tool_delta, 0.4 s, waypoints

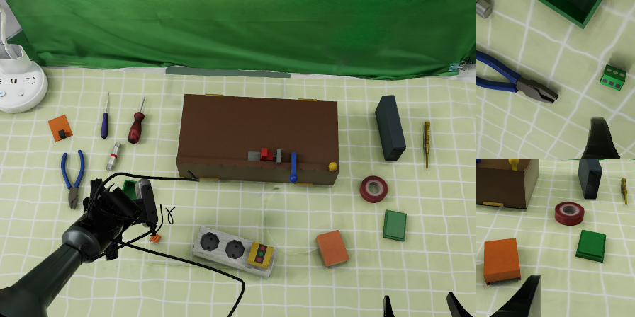R 306 891 143, -2 38 92, 100 -5 4, 100. L -263 941 298, -36 91 19, 24 28 -93, 40. Camera 1027, 0 91 42, 100 0 0

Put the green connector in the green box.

L511486518493479522499
